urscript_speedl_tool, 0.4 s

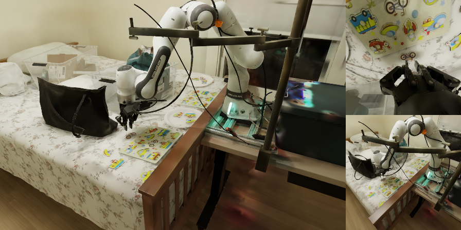R -244 667 1045, -6 100 6, -74 0 -67, 28. Camera 718, 0 49 87, 100 0 0

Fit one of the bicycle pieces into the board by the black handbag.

speedl(in_tool([0.006, -0.003, 0.049, 0.00, 0.00, 0.00]), a=5)
rq_move(174)
